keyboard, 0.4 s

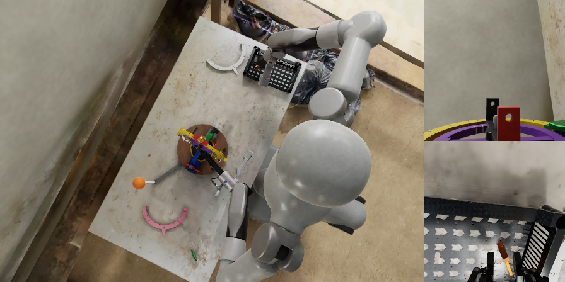R 229 1401 569, -22 97 4, -95 -23 20, 24. L -51 1232 124, -68 0 73, -1 100 -1, 18. Camera 1434, 0 99 13, 100 0 0

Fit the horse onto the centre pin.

R> a2 f10 w1 x24 L> x18
